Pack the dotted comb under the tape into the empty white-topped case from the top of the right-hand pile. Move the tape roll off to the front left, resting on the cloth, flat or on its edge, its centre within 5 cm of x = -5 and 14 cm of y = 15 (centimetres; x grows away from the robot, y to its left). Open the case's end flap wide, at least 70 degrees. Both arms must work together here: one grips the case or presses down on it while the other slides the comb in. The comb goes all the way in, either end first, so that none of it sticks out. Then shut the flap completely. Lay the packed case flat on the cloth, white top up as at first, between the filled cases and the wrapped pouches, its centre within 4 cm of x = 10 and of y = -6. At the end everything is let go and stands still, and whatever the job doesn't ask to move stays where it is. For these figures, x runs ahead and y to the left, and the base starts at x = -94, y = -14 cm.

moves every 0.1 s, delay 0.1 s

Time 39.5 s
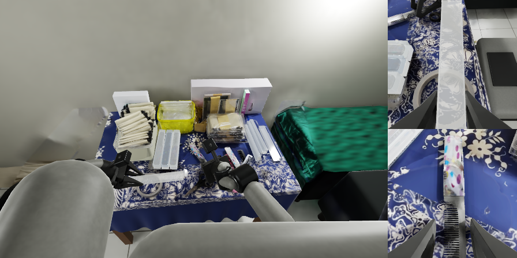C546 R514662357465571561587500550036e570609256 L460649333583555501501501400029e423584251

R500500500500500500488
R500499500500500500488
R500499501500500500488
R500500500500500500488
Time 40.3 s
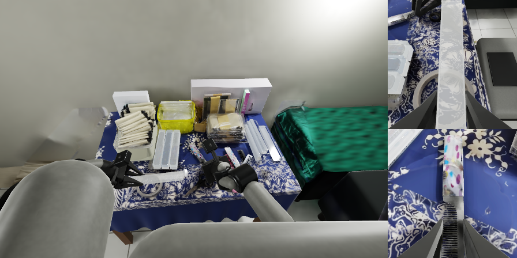C546 R514662357465571561587500550022e570609255 L460649333583555501501501400029e423584251

hold
R502493497
R504486493
R507478486500498500500
R511477478500496499500
R511482478499492498500
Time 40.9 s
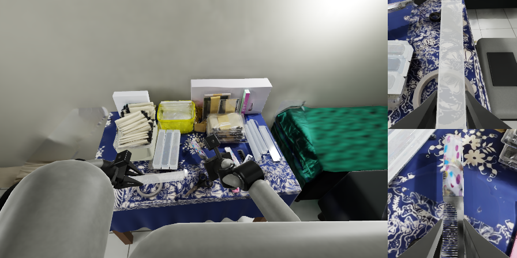C546 R518653354464570562586499551022e575608254 L460649333583555501501501400029e423584251

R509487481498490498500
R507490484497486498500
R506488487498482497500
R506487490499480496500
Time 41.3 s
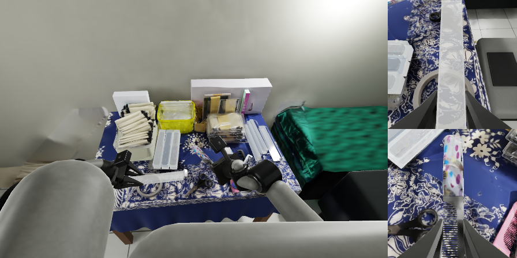C546 R521648348455573552575499566018e587603253 L460649333583555501501501400029e423584251

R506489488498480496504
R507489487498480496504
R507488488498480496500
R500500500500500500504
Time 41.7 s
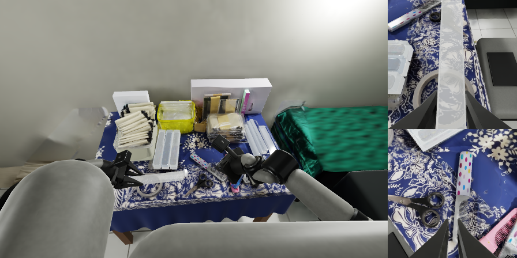C546 R523644343447577536554497584008e598596258 L460649333583555501501501400029e423584251

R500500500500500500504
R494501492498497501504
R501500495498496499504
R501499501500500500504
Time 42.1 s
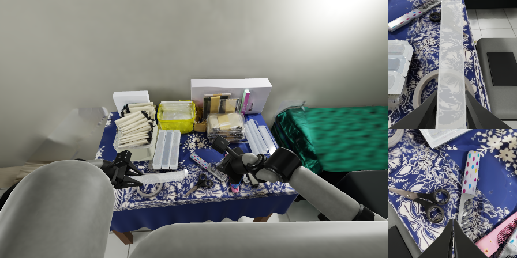C546 R523644343447577536554497584000e600593260 L460649333583555501501501400029e423584251

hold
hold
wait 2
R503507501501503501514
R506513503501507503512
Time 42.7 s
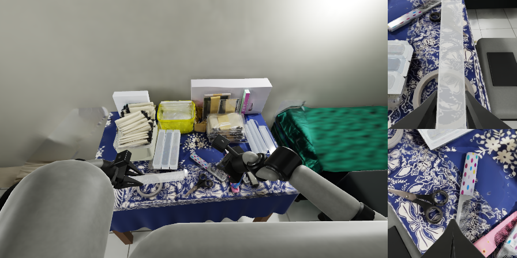C546 R523643344447576538554497584004e600594259 L460649333583555501501501400029e423584251

R505516502501509504526
R502515500500507503517
R499510501501506503510
R501507503502505503500
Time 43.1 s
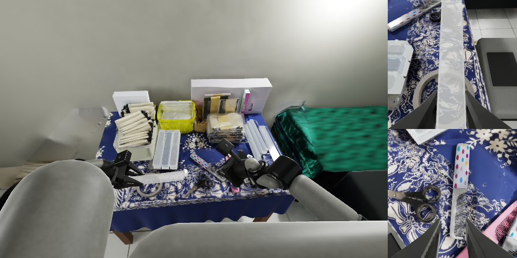C546 R526649344448574544563498578029e598597255 L460649333583555501501501400029e423584251

R500505502501504502500e499502497
R500506501500503502510e499501499
R500506501501503502510
R500507501501504502506
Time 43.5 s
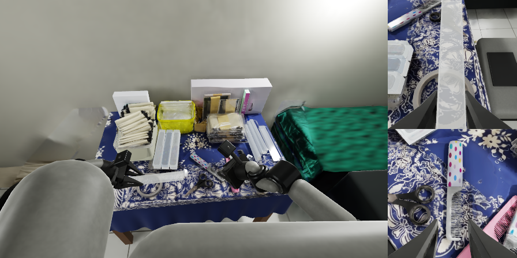C546 R527651345448572547566498575038e597598253 L460649333583555501501501400029e423584251

R501507501500504502500
R500503501
hold
R498499501
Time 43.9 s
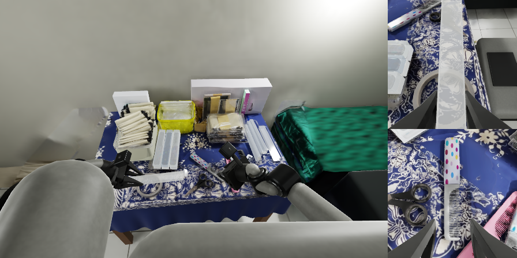C546 R528654345449571548568499573038e596599252 L460649333583555501501501400029e423584251

R498499501
R498499501
hold
hold
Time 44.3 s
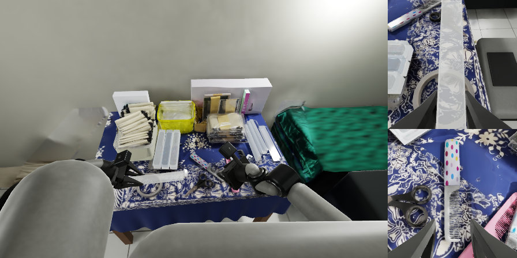C546 R527653345449571549568499573038e596599252 L460649333583555501501501400029e423584251

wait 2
R496506504
R492511507
R494508505
R493503506
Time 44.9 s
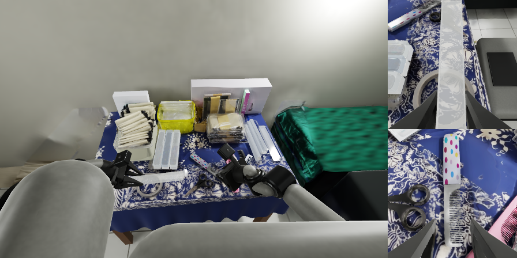C546 R526658346449571548570501572038e594600253 L460649333583555501501501400029e423584251

R494506507
R492507506
R493505503
R494503503
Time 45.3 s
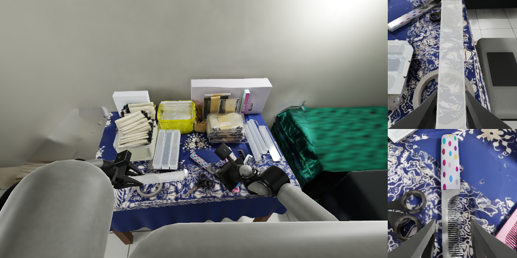C546 R524660349449571549570501572038e591601255 L460649333583555501501501400029e423584251

R495504503
R495505502
R495504501
R495504501
